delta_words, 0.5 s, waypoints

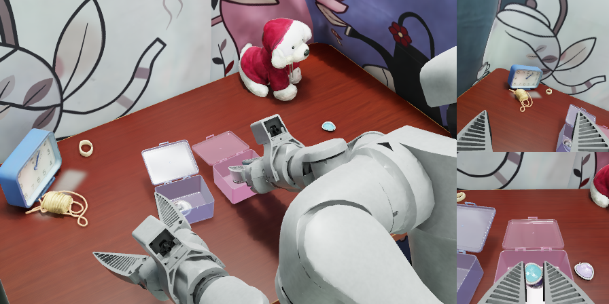R 24 963 997, -41 64 65, 85 0 53, 25. L -154 823 717, -54 35 76, 69 -33 64, 119. Base. Camera 1004, 0 68 74, 100 0 0

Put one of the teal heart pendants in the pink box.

R down 4 tipaway 0 close 25 L right 0 B499500500
